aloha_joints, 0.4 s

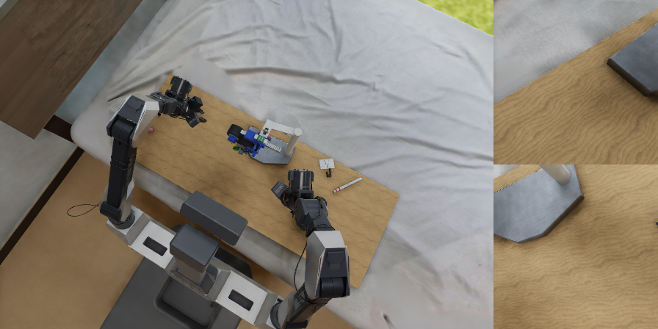R joints 31 102 -71 27 5 42, 319 -123 221, 13 34 -93, -18 -92 -36, 44. L joints 5 120 -78 10 -28 37, 458 292 138, 34 -42 -84, -64 -76 12, 35. Camera 148 -81 1229, 20 11 -97, 49 -87 0
[0.082, 2.096, -1.359, 0.175, -0.481, 0.647, 0.37, 0.541, 1.777, -1.235, 0.476, 0.083, 0.729, 0.46]

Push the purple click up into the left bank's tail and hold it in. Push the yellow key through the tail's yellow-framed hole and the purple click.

[0.142, 2.147, -1.201, -0.195, -0.084, 0.108, 0.37, 0.304, 1.751, -1.081, 0.529, 0.036, 0.391, 0.46]
